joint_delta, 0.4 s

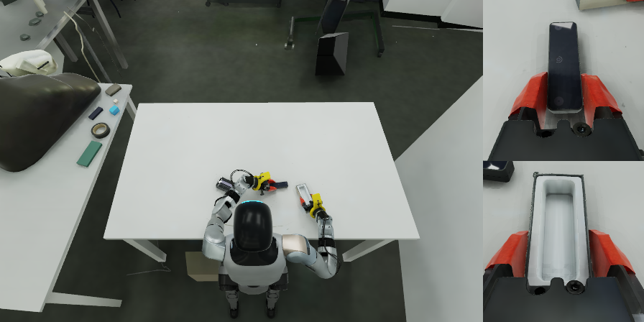R joints 12 -38 -15 -14 32 29 26, 274 -258 16, 83 26 -50, 29 -96 0, 47. L joints -60 8 -39 44 -14 17 -49, 335 -112 17, 12 -85 -51, -99 -14 1, 27. Camera -195 36 1154, 51 1 -86, 0 -100 -1

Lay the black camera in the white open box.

R502493487478512525496496 L499517506445494547498495
